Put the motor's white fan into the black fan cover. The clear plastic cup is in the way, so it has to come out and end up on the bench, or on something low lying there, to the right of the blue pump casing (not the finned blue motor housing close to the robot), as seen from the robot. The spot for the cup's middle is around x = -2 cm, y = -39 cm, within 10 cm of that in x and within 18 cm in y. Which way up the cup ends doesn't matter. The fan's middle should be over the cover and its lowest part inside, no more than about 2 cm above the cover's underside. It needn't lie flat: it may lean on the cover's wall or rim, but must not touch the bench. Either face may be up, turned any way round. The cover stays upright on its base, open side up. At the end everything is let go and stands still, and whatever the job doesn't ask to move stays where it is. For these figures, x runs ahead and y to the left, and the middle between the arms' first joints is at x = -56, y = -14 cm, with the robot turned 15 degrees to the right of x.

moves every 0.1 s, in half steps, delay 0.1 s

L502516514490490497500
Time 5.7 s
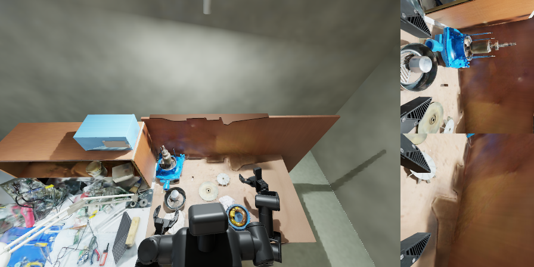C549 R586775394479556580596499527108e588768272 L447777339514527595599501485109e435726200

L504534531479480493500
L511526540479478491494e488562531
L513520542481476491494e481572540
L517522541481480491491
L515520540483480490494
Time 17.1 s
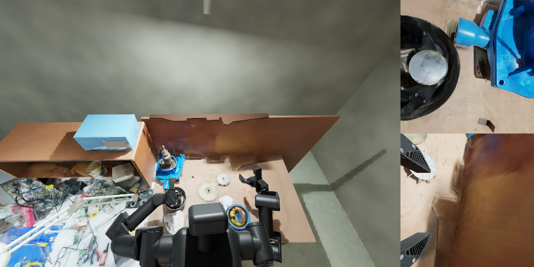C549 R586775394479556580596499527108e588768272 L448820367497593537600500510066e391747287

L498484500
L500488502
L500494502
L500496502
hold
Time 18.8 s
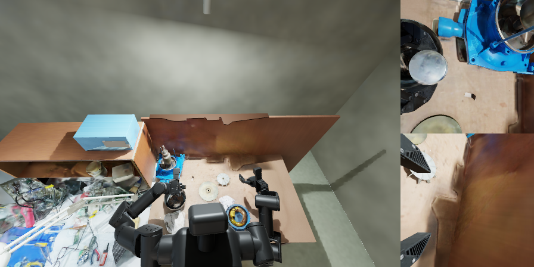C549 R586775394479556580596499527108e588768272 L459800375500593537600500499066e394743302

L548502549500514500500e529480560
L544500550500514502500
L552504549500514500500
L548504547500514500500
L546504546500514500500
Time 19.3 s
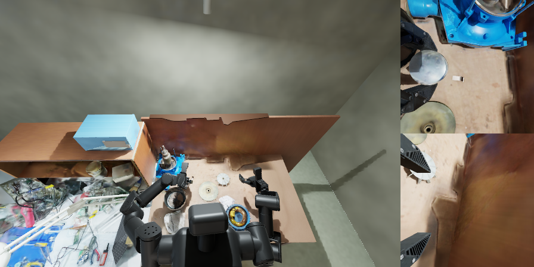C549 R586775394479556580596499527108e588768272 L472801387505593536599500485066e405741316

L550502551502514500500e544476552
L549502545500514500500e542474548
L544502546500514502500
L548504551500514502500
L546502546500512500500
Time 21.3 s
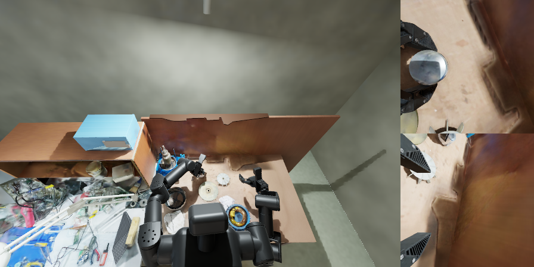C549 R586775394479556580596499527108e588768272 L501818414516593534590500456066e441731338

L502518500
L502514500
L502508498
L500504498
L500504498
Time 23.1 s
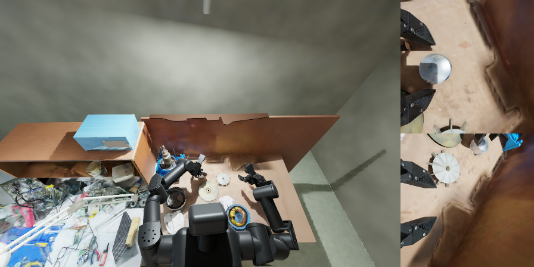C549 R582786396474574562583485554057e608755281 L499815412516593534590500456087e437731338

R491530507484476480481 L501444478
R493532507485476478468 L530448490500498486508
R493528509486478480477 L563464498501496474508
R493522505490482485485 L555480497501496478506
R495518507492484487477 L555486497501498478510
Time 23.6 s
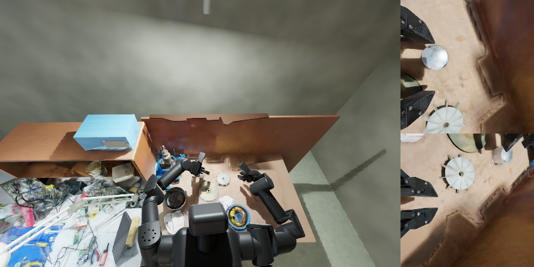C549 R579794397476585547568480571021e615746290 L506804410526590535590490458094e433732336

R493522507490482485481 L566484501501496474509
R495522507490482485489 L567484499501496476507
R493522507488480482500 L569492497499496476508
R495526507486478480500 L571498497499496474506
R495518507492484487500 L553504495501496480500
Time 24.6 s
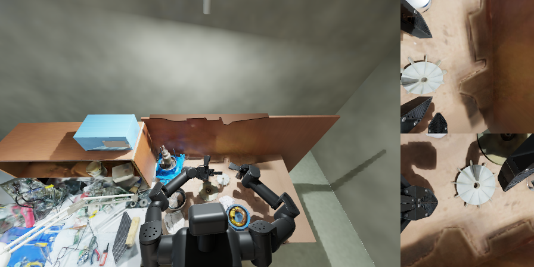C549 R575806399489597523536483592000e613736308 L536805408556573539582456464108e439743331

R495514505493488489500 L530522490500496488500
R493510505495490491500 L523518491499498490500e504506497
R496510503495492493500 L521514495499500492500e502500500
R498504504499496496500 L506508499
R498506504497494496500
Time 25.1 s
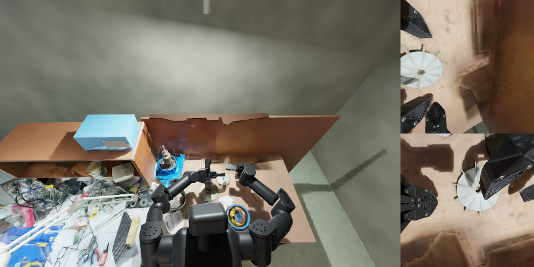C549 R574809400495599516526486595000e610735314 L542809407562568540578448466108e441746329

R496510503495490493500 L502496502
R496512503495490491500 L502496502
R496514503495490491500 L502496502
R494514503493490491500 L500496502
R496508503495494493500 L500496502
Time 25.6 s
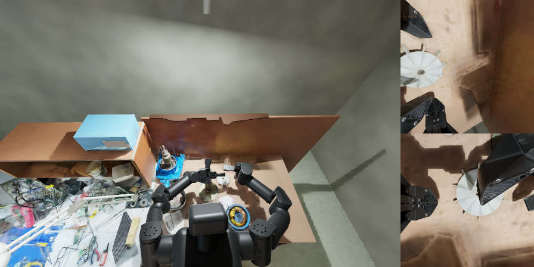C549 R573812400500599511517489598000e607734317 L542809407562568540578448466108e441746329

R498502504 Le493490507
Le493490507
hold
hold
hold
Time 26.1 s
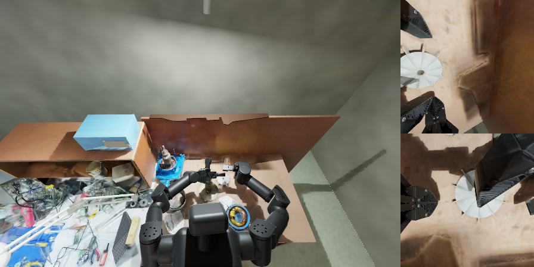C549 R573813401502599510515490598000e606734318 L542809407562568540579448466108e440745330

hold
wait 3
R490516499 L499516496
R480532497 L497532492
R475542491 L494544485
R477542489 L494544483
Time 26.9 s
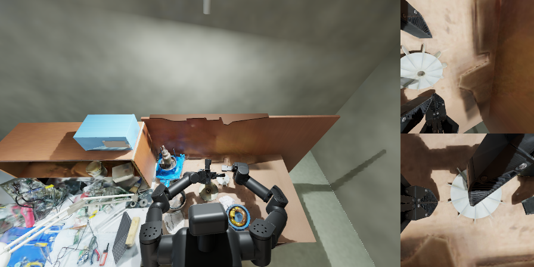C549 R570816401502599511515489598000e604736319 L542812406562567540578448465108e440746329

R483532494 L497534490
R488522496 L501526494
R494510499 L502512498500498500489
R494506497 L500508498500498500489
R492504497 L498506498500500500480
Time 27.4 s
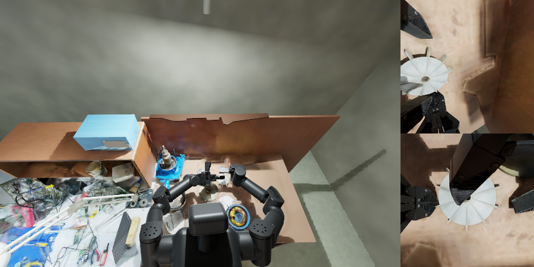C549 R567822400502599510515490598000e600739320 L542817405562567540578448466104e441748328

R492504499 L498504498500500500485
R492502499 L498504498500500502481
R492500499 L500504498500500502487e497492508
R490500501 L501504496498500500482e497490508
R484500500 L501504494500502500486
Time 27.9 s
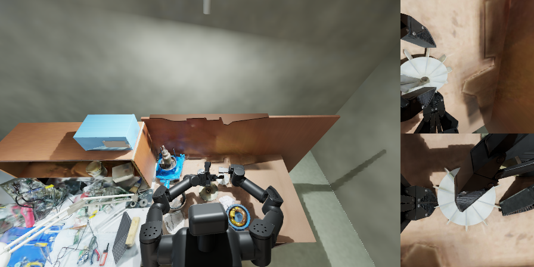C549 R566822401503599510516489598000e599739320 L542817405562567541579448466079e441747328

R482500500 L505504493500502500490
R480500497 L509502489498502500495
R480494497 L511494489
R480486497 L511486489
R480480499 L513480490
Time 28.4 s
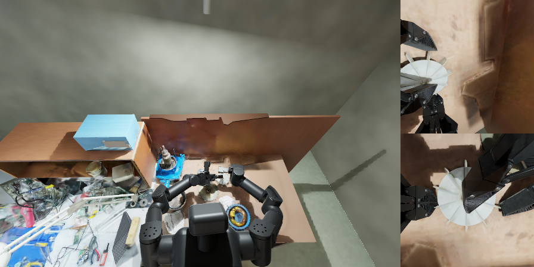C549 R566822401503599510517490598000e599739320 L540817406561568541580449467069e440746329

R484478500 L515474490
R486486500 L515480490
R486492500 L517486490
R486496498 L517490490
R486498498 L517492490
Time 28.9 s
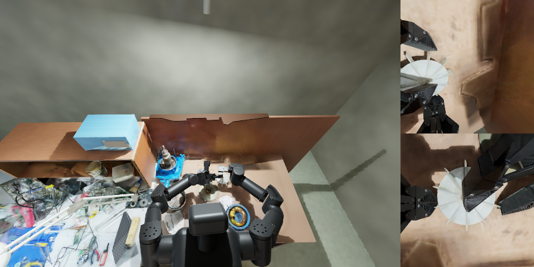C549 R565819401503599510517490598000e600738321 L540815406560568541580449467069e438745329

R486498498 L515492490
R486498498 L515492490
R486498498 L517492490
R486498498 L517492492
R486498498 L517492490
R486498498 L517492490
R488498498 L517492490
R488498498 L517492490
R488498498 L517492490
R482478496 L511472489
R476460495 L508452487
R474450497 L504442488
R472452494 L502442484
R461460493504492502500 L491450479502500496500
R451468492506488501500 L479458475505496495500
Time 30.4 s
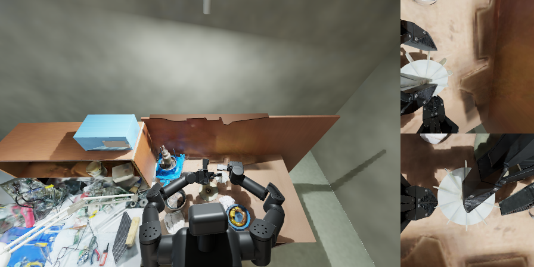C549 R561809400503599510516489598000e601735322 L536806405560569542580450468069e431744328

R440478484504488501500 L470470466505494495500
R430482481506488501500 L460478463504494497500
R426484482510482501500 L455480460509490495500
R421486484512478502500 L453482460515486496500
R441492486510484501500 L471488460509492495500
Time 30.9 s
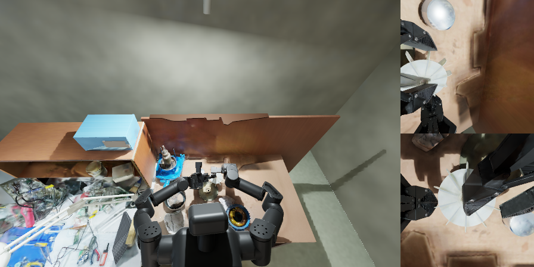C549 R548803397502598518505482598000e599735323 L522799400555564553583452472069e417747320

R440492484510484503500 L471488460508492497500
R428490483514480504500 L461482461514486498500e462526437
R432494479510482501500 L467490461510488497500e469524442
R432496477510480501500 L465492459508488497500
R422490482514478504500 L457482460514486498500
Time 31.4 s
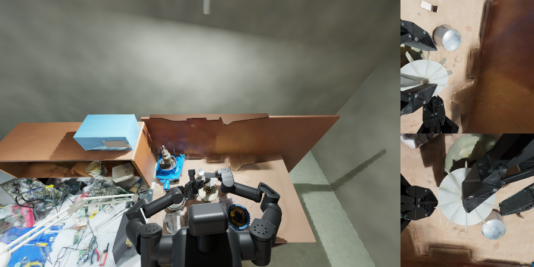C549 R535801395499596529492471595000e597737324 L509797393547558567587455478069e406751306

R432494481510480503500 L467488461510488497500
R432496477510480503500 L467492459510488499500
R422490478513478506500 L459486460514486500500
R431494475509482505500 L466492463510490499500
R431496475509480505500 L466492463510490501500
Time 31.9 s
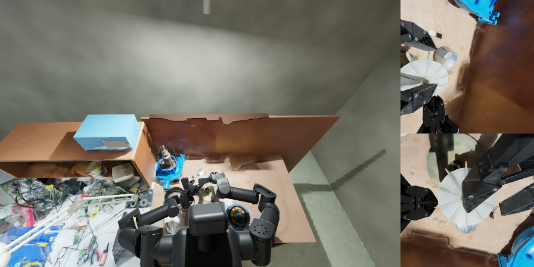C549 R520798393491591540479459589000e593740324 L494794386534549580590459486069e398752294

R418492475513478506500 L458486462514486502500e485508446
R431496473509480505500 L468490464510488499500e490508450
R429496471507480505500 L466492463508488501500
R419492471511478507500 L458486466514486504500
R427496472509480507500 L466490469512488502500
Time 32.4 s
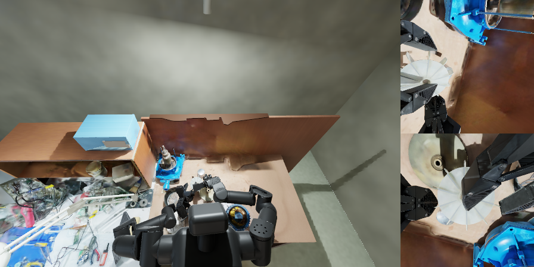C549 R505795390482585549468448579000e590742324 L481791380520540589593464495069e394752284

R429500469507478507500 L466494467510488501500
R419494469511476507500 L458488468512484504500
R429498469507480507500 L467492472510488503500
R427500468507482507500 L465494473510490503500e497500463
R418500467509480507500 L455492472511488506500e495498461
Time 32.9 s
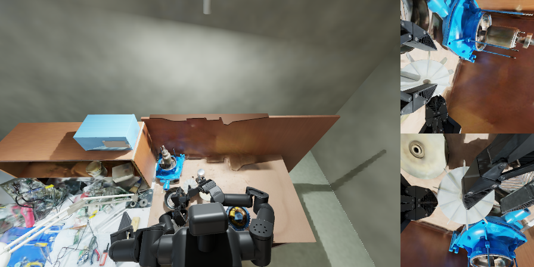C549 R490792387470578555461438568000e586745324 L469789373506532595595469505069e392751276

R428502466505482507500 L463496475507490505500
R430502467505482507500 L463496477509490505500
R418500467507480509500 L453494476511488506500
R430504467505482507500 L464498479507492505500
R432504467505482507500 L464498479509492507500
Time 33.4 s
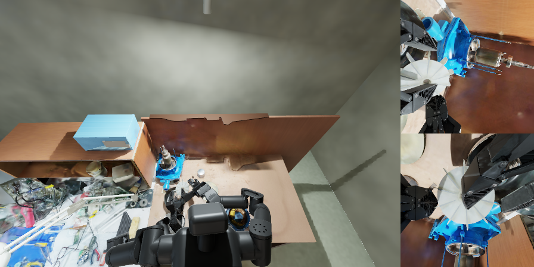C549 R473791384458571557457429556000e580748324 L454788366491523597595474515069e390749269

R426502466505482509500 L460494479511490507500
R432504467503484506500 L464498481507490505500
R455504472501488504500 L483498490504496502500
R461504473501488504500 L489496493504498502500e505502478
R457502472501488506500 L485494492505496505500e505504476
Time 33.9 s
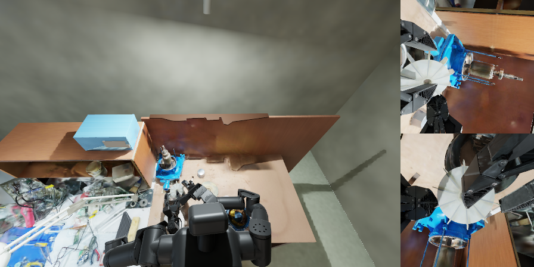C549 R463791382450566556455425548000e576750324 L446788363483517597595477521069e389748266

R459506473499490504500 L485498492506496503500
R463506473499490504500 L489498493504498502500
R467504474499490504500 L493496495504498502500
R469504474500492502500 L495496495
R469504476500492502500 L494496497504498502500
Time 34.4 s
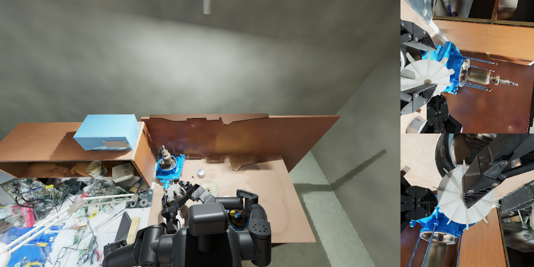C549 R458790381446563556455422544000e574751323 L441788361478514597595479524069e390748263

R469502476499492504500 L495494495e507506481
R471504476499492504500 L496496498504498501500e509506477
R477504475498492502500 L500496498
R483504478498494502500 L506496499
R485502478498494502500 L508494501
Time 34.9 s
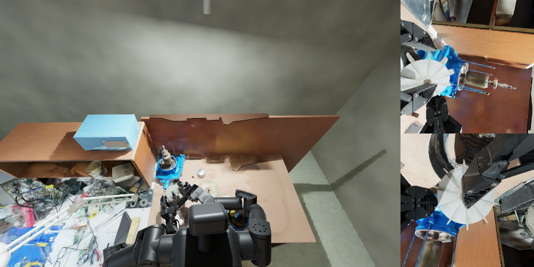C549 R455790380444561556456421542000e573751323 L439788360476513596594480527069e391749260

R485502478 L508494501
R485504478 L508496501
R485504478 L508496501
R485504478 L508494501
R485502478 L508494501
R485504478 L508494501
R485504478 L508494501
R485504478 L508494501
R485504478 L508494501
R485504478 L508494501
R485524476 L508516499
R485544474 L508536497
R487538472 L508530497
R485534474 L508524497
R485534478 L508526499
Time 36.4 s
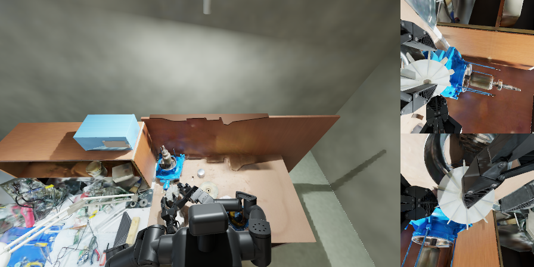C549 R454796379443561555456421542000e572753322 L438794359475512596594480527069e393751259

R487536476 L510526499
R487530478 L510520501e516514486
R487524478 L508514503e516512488
R485522476 L508512501
R485520478 L508512501
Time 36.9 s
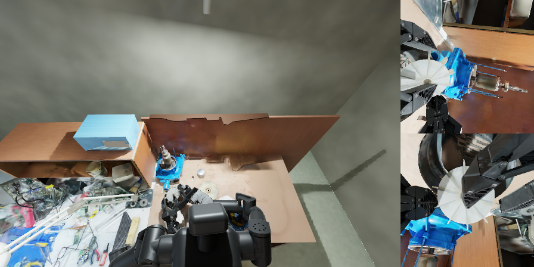C549 R455802379443561555456421542000e572755320 L438800359475513596594480527069e397754257

R485518478 L508508501
R487516478 L508506501
R487518478 L510508501
R486516480 L510506501
R486510480 L510500503
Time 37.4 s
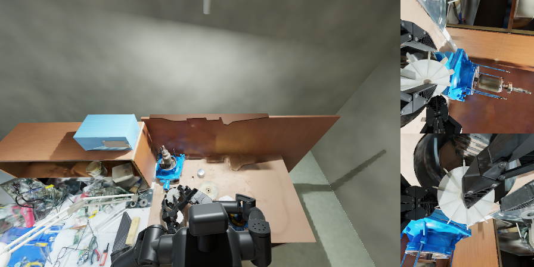C549 R454806379443561555455421542000e571755319 L438803358475513596594480527069e398756257

R486504480 L510496503
R486504480 L510494503
R486504480 L510494503
R486504480 L510494503
R486504480 L510494503
R488504480 L510494503
R488504480 L510494503
R486504480 L510494503
R486504480 L510494503
R488504480 L510494503
R488504480 L510494503
R486504480 L510494503
R492504485 L510494503502504500508
R497504490 L510494503502504500508
R501504494 L510494503502504500519
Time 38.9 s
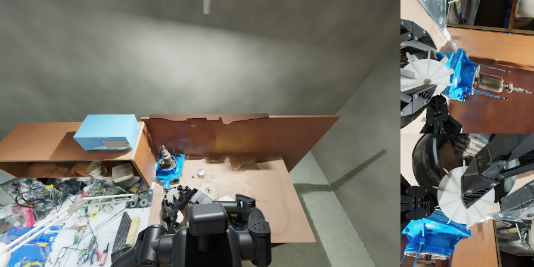C549 R454806379443561555455421542000e571756319 L438803359476512596594480526073e399756257

R506504501 L508496503502502500515
R508504503 L504498501500500500529
R511504509 L502500500500500500522
R519486507 L496484485500500500515
R526466503 L492466471500500500506
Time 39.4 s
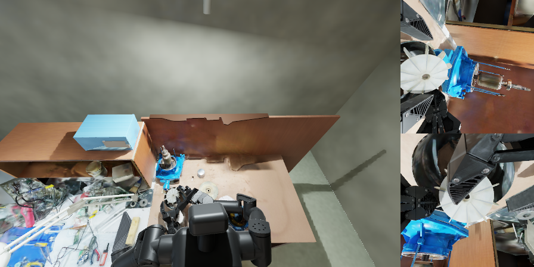C549 R454806378441562552455421542000e573755319 L440802359477512597595480525105e398755257

R530444502 L495452457
R534436502 L500446454
R538430505 L504442450
R540428505 L504438450e476460467
R526454505 L504466470e490476470
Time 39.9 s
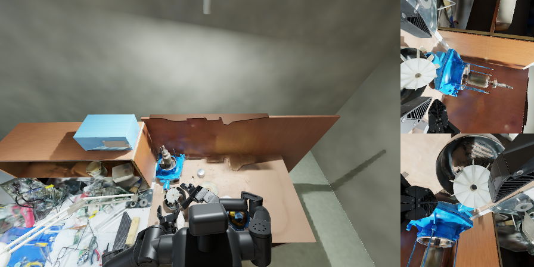C549 R462792377441562552454422542000e581751321 L439788348477511597595480525108e391747253

R511484507 L498494488
R505500505 L499502496
R505502505
R505502505
R505502505
R505502505
R505502505
R504502502
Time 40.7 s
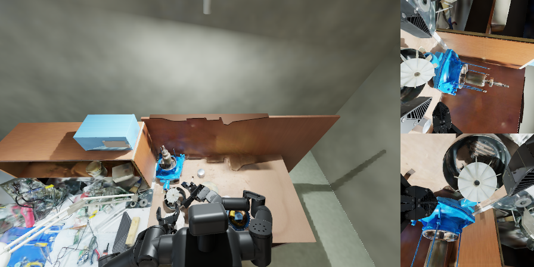C549 R463788377441561553455421542000e583750321 L439785346477512597595480525108e389744250

R504500502
hold
hold
hold
hold
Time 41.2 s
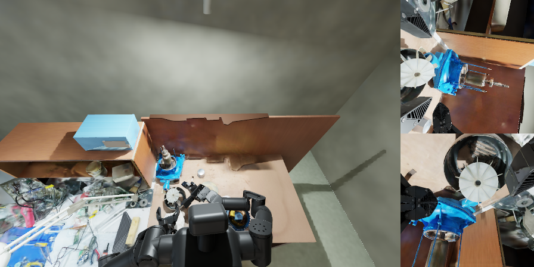C549 R464788378442561553455421542000e583749321 L439785346477512597595480525108e389744250

hold
hold
hold
hold
hold
